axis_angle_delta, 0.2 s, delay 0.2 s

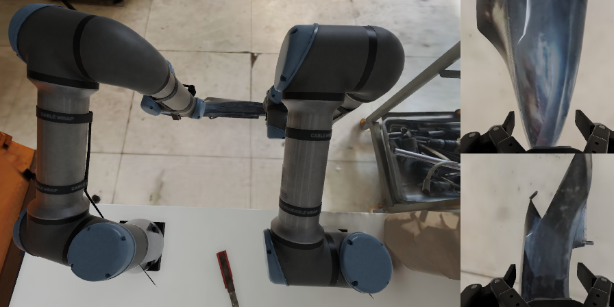R 595 -149 54, 30 0 -95, -95 0 -30, 88. L 591 271 32, 0 0 -100, -100 1 0, 87. Camera 56 4 1019, 31 2 -95, 4 -100 0

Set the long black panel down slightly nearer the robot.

right position: -2.0 -1.1 9.2; rotation: -0.26 -0.65 0.71 0.1
left position: -0.7 1.0 9.4; rotation: -0.24 -0.97 0.00 0.2; gripper: 8.7
